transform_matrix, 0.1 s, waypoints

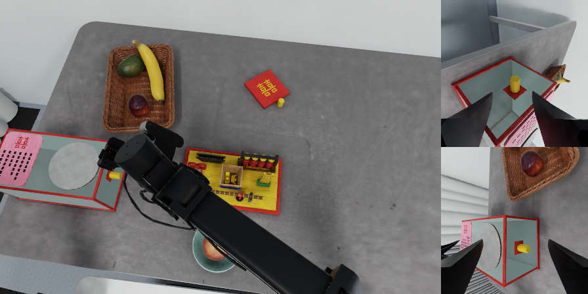R 336 223 183, 44 63 -64, -1 -71 -70, 84. L 285 593 123, 66 -32 -68, 71 -1 70, 49. Camera 144 5 765, 38 4 -92, 11 -99 0
right matrix: 0.900 -0.008 0.436 0.336 -0.311 -0.713 0.628 0.223 0.306 -0.701 -0.644 0.183; gripper: 0.084
left matrix: 0.226 0.713 0.663 0.285 0.948 -0.006 -0.317 0.593 -0.223 0.701 -0.678 0.123; gripper: 0.049

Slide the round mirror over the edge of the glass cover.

right matrix: 0.895 -0.043 0.444 0.324 -0.347 -0.692 0.633 0.246 0.280 -0.720 -0.635 0.172
left matrix: 0.228 0.710 0.666 0.286 0.949 -0.009 -0.315 0.593 -0.218 0.704 -0.676 0.124; gripper: 0.050
